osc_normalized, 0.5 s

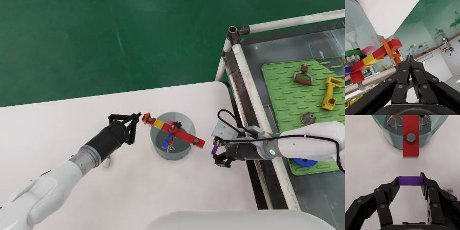R 497 -141 150, 20 45 -87, 90 -43 -1, 32. L 605 119 176, 74 -44 -51, 66 61 44, 0. Camera 235 -3 1037, 40 1 -92, 2 -100 0

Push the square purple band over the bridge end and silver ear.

[0.042, 0.066, -0.066, 0.000, 0.000, 0.000, 1.00, 0.000, 0.000, 0.000, 0.000, 0.000, 0.000, 1.00]
